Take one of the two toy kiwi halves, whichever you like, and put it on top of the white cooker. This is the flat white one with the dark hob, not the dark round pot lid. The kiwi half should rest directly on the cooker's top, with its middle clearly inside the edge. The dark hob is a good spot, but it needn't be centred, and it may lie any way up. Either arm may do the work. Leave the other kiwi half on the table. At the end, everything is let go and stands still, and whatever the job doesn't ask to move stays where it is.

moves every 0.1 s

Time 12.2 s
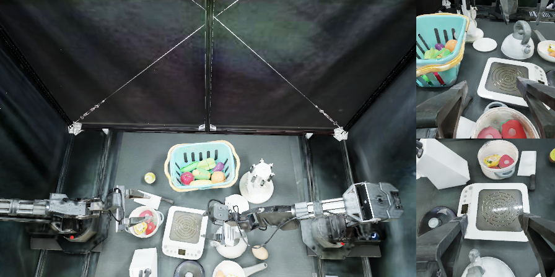C563 R491768303417556500506509599062 L448770319595528511513496401062

L496503509500496502500
L492506519500492505500
L486511532499487509500
L482514542498482511500
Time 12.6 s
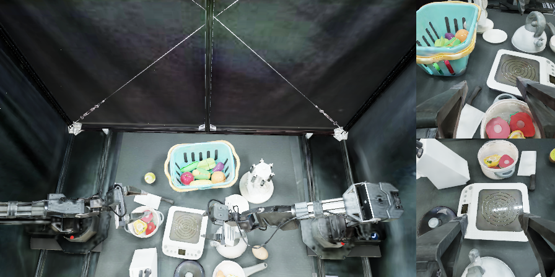C563 R491768303417556500506509599062 L444773326591536520523496403062

L481515547497480514500
L482515547496481516500
L484516544494482518500
L485518542492483520500
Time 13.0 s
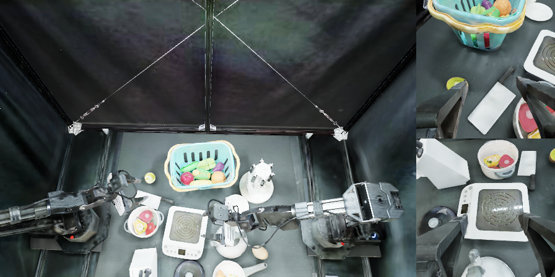C563 R491768303417556500506509599062 L437781341575556536545497411062

L488520538490486520500
L489522535489487521500
L494521528490491518500
L497521522490494517500
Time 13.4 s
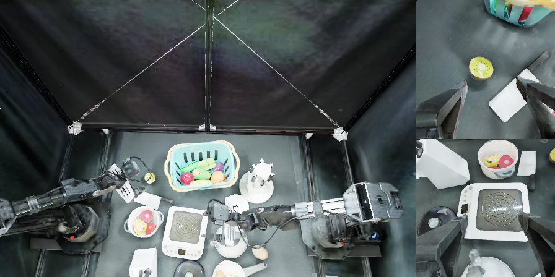C563 R491768303417556500506509599062 L433790351552577536558499418062

L501515514493497512500
L502510510495498508500
L502503507498499504500
L502498506
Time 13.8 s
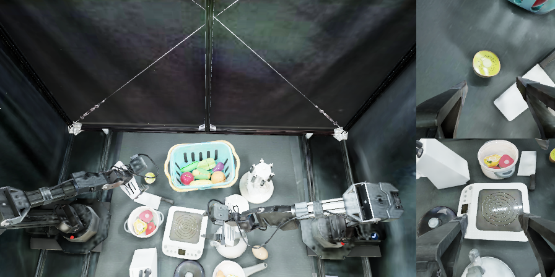C563 R491768303417556500506509599062 L433795353543585531559500419062

L502496505
L503495506
L503495505
L502495505
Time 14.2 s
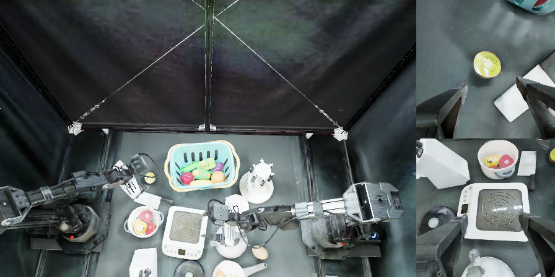C563 R491768303417556500506509599062 L433795353543585532559500419062

L502496504
L501497503
L501498501
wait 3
L504507502
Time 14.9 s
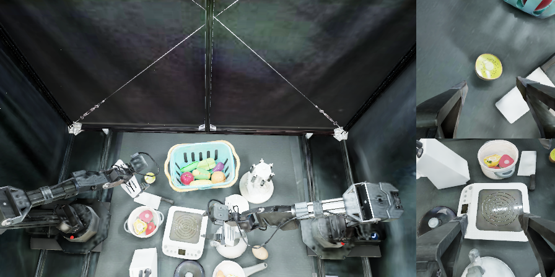C563 R491768303417556500506509599062 L433794354543584532560500420062

L508514504
L511521506
L513525507
L512522507
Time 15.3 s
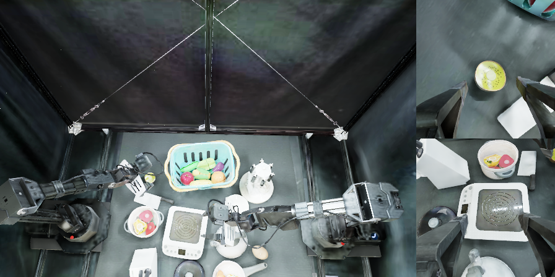C563 R491768303417556500506509599062 L437801357543584533560500420062

L511517506
L507512503
L505508501
L503504499
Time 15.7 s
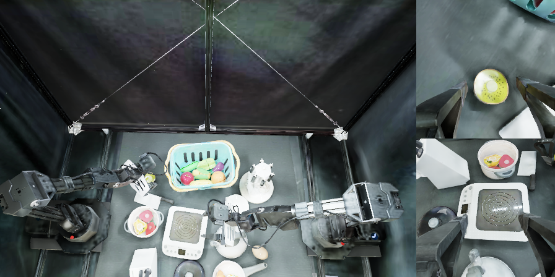C563 R491768303417556500506509599062 L439804358543584533560500420062

L501503499
L501502498
L501502498
L501501498
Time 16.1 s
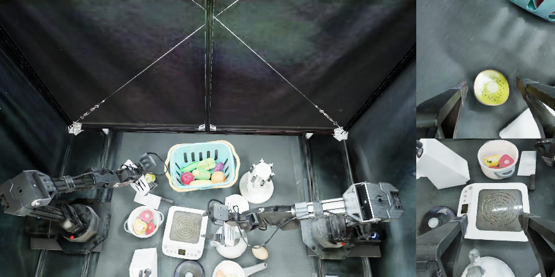C563 R491768303417556500506509599062 L439805358543584533560500420062

L501501498
L501501498
L501501498
hold
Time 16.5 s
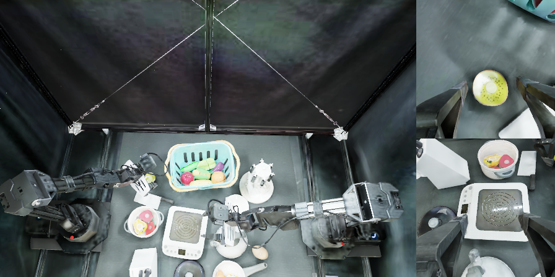C563 R491768303417556500506509599062 L439805358543584533560500420062

hold
hold
hold
L500500499500500500460
L500500499500500500460
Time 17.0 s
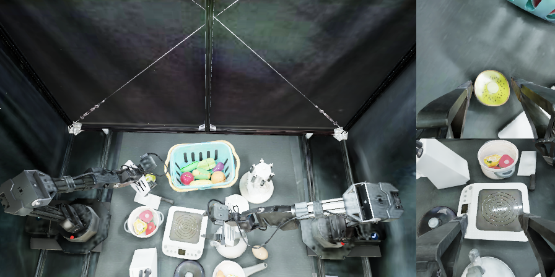C563 R491768303417556500506509599062 L440805358543584532560500420046

L499500500500500500460
L499500500500500500460
L499501500500500500460
L499501500500500500460
